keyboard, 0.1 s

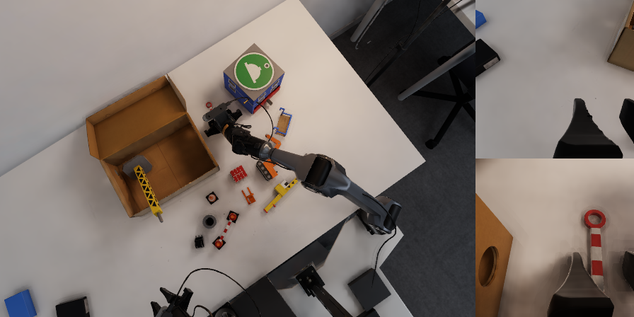R -78 1077 334, -40 70 59, 83 0 56, 39. L -211 880 -240, -67 62 42, 54 2 84, 35. Camera 1088, 0 99 16, 100 0 0

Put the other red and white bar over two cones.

R> d1 f2 x26
